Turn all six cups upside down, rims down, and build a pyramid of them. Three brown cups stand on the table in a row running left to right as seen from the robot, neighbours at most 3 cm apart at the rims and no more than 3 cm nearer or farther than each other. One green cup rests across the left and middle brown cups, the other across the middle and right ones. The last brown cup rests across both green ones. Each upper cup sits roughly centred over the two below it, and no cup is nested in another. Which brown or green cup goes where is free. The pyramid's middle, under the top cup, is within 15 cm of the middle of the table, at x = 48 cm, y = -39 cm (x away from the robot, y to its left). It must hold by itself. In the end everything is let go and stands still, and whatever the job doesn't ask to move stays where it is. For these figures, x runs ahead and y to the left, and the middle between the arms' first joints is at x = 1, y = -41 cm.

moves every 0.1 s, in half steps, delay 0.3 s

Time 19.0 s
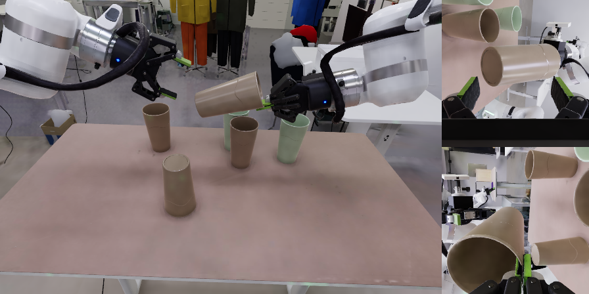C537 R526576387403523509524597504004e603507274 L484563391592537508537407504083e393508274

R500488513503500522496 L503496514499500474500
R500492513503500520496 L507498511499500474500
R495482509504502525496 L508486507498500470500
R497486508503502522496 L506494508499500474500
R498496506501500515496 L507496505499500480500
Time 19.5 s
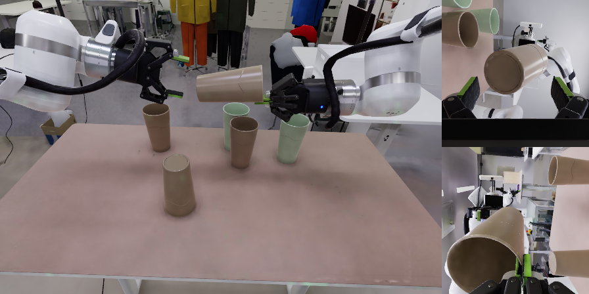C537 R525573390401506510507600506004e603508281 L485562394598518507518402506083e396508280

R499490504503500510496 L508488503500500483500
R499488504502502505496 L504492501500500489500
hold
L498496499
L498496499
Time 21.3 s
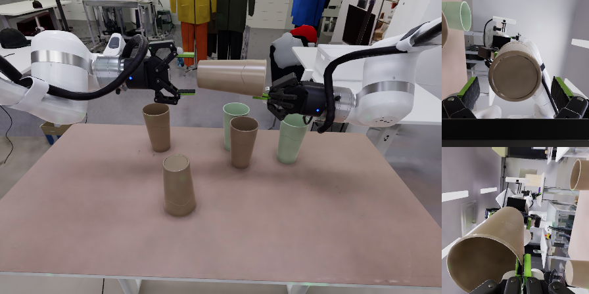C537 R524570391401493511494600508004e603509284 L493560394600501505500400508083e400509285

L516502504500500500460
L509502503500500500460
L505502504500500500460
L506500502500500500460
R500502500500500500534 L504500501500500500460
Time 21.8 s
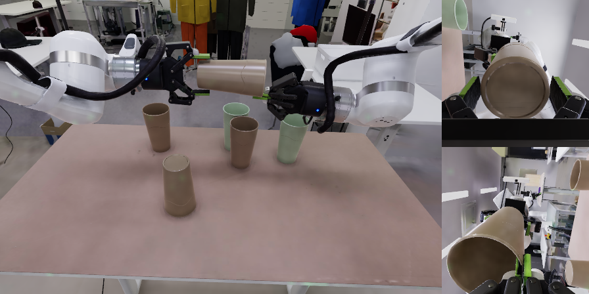C537 R524570391401493511494600508004e603509284 L499560394600501506501400508071e403509286

R500502500500500500534 L503500503500500500460
R520502499500500500532 L494502504
R540500495500500500521 L483502505
R547502493499498496510 L478504501501500509490
R539502493498498489500 L479506493503500520490
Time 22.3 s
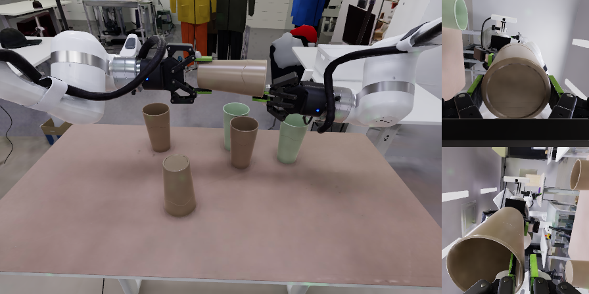C537 R525570391401493511494600508028e604509284 L499560394600501506501400508070e402509285

R522510499497498473500 L487512478504500531490
R517516506496498464500 L493520466504500537490
R510522514495498460500 L502534454505500540490
R504530518495500460500 L505536451505500540490
R501536522495500460500 L509540444503500539490
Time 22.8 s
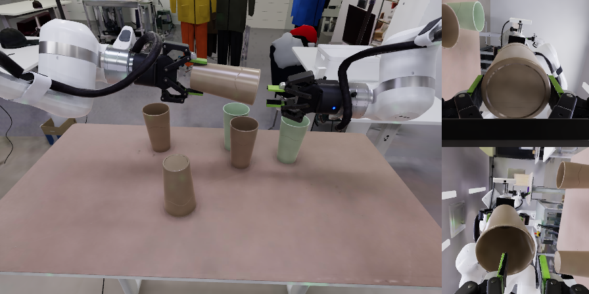C537 R534572391401505511506600507038e605508281 L495562392598517506517402506070e399509281

R499532521495500462500 L511542446503500539490
R498534523495500462500 L513542447505498538490
R496538524495498460500 L511542451504498536490
R495538526495498460500 L510542455505498534490
R497536527495500460500 L508540460503500533490
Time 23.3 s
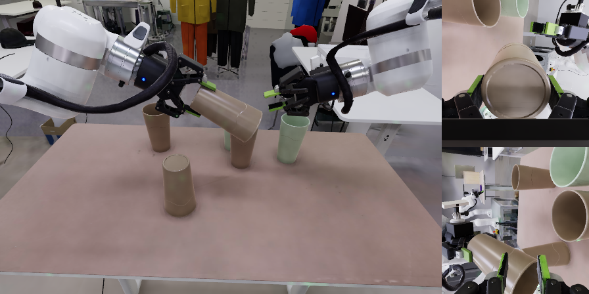C537 R535580396410543510543590502038e603508279 L498574377585553507553415502070e393508271

R496534522495500460500 L506538464504500531490
R495534520493500459500 L506538466504500531490
R497530520495500460500 L504538470506498532490
R500530519495500460500 L506538472506498532490
R501528515495502460500 L504538478504498531490
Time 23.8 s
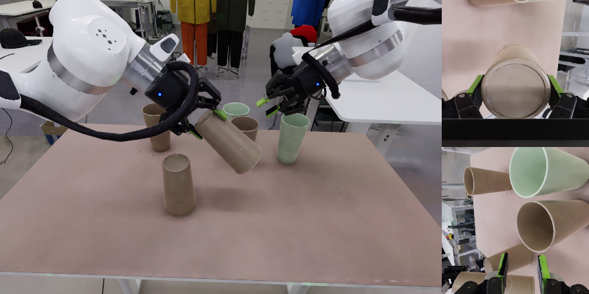C537 R533589401431572507572569500038e601509284 L501585367566574509575434499070e394508267

R500524513495502460500 L502538484504498531490
R502522511495500460500 L504534489504500531490
R503520510495500460500 L503532491504500531490
R505516510495502460500 L502532494504498529490
R504514506495502462500 L501530498505498527490
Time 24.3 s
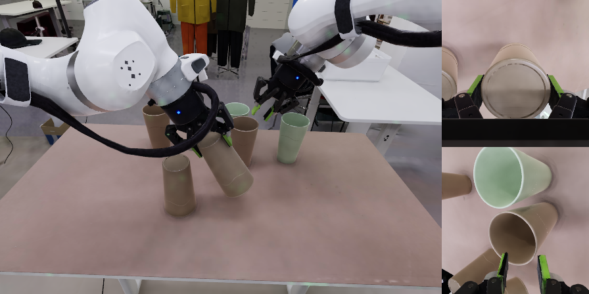C537 R533595404460592504592540498038e597511290 L503595360543589512590457497070e399508266

R502506505496500475500 L501516498503500516490
R504504506498500482500 L499512502500500517490
R509504503498500482500 L497514501501500520490
R504506501499500480500 L502514501502498518490
R499504504499502491500 L503512503503498514490
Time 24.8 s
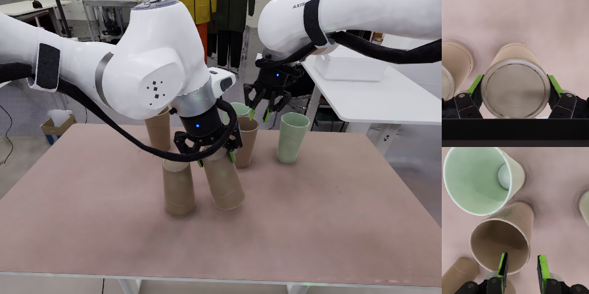C537 R533598405485599501599515497038e593514296 L502601358525596514597475496070e405508269

R504502506 L494514504504500518490
R507500505 L499512502503500520490
L503510503502500518490
L498510506501500520490
L499506504502500513490
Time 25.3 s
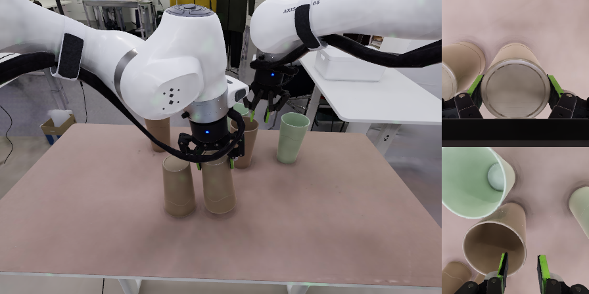C537 R533599405493600500600507496038e592515298 L503605357509598516600492496070e408508272

L503500503
hold
hold
hold
hold
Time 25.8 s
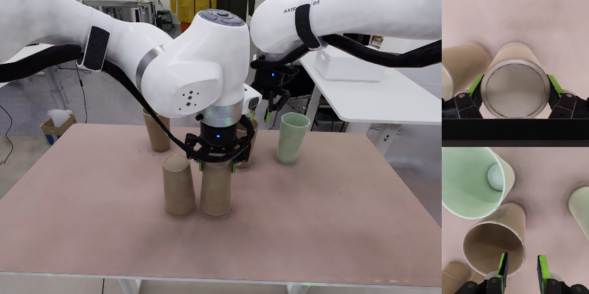C537 R533599405493600500600507496038e592515299 L503606358500599517600500496070e412509276

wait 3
R500514500 L502510501
R499528502 L504520501
R497536501 L504524501
R497534501 L503522503
R498522499502500501492 L501514503
R497518501503500499492 L502512501
R497512501501500498464 L502508501
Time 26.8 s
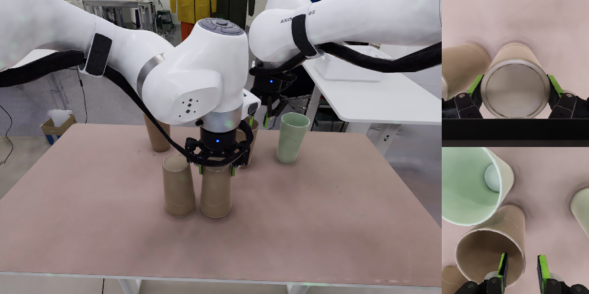C537 R533605405493600500600507496038e591516300 L503610358500599517600500496070e412509277

R498508499500500500470 L502508501
R500502500500500500473 L502508501500498500514
R500500500500500500485 L502506501500498500513
R500494500 L502492501500500500513
R500486500 L503474499500500500507
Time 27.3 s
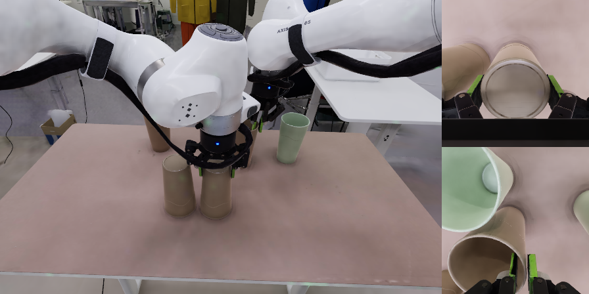C537 R533608405493600500600507496004e591516300 L503611358500598517600500496070e412509277

R500472500 L499448496
R501460498 L499436491
R498456495502500513496 L495432502497500497500
R496460492503500527496 L490436516498500495500
R501478492502500524496 L488460517
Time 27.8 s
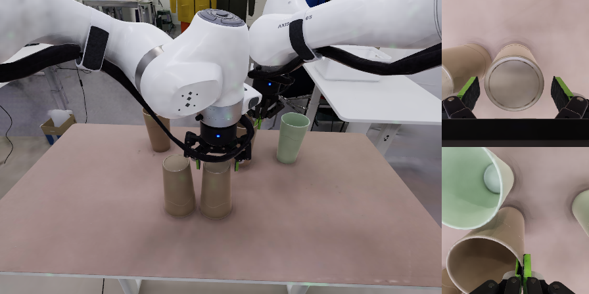C537 R533604405494600500600506496004e591516300 L503604358501598518600500496083e411508275

R500482487504500525496 L489462517497500484500
R486474485504500531496 L491454520494500468500
R495464479505500540496 L477444534495500460500
R500464477505500538496 L477450528495502462500
R492468476505500538496 L490460528495502462500
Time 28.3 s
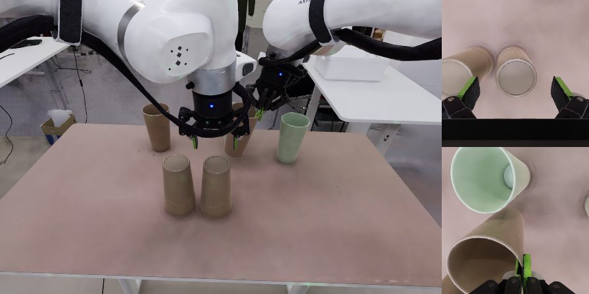C537 R531595404471596503596529497004e595513293 L501588363514598517599487497083e406508270

R492472476504500537496 L488458534493502459500
R493468478505500540496 L483460534495502460500
R495468479505502538496 L484464533496502463500
R493470478505502538496 L487468531496500464500
R491470478505500538496 L486470533494500464500
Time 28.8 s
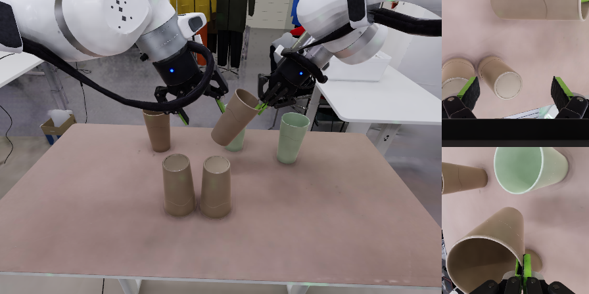C537 R530586398440580505580560499004e599509282 L495575373547587513588453498083e399507266

R493472483505500540496 L486474533496502464500
R495474483504500537496 L487478531496502464500
R494474487504502537496 L490480533496502464500
R492474487505502538496 L490484533496502464500
R495476490505502538496 L493486531496502464500
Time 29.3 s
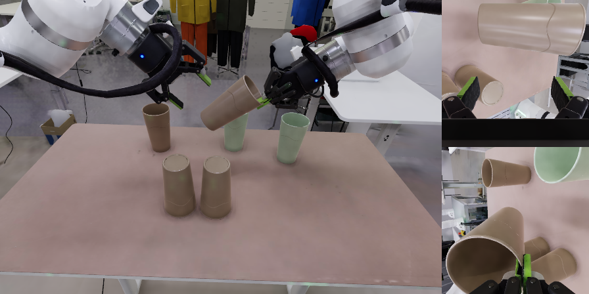C537 R527579394417556508556583501004e602508276 L490567381572569511569428500083e395508267

R495480490505500538496 L494486530496502464500
R496480494505500538496 L494488530496502464500
R496486499504502537496 L494490528497502467500
R497492501502502524496 L500496517499500480500
R498492499503502520496 L502494513499500480500
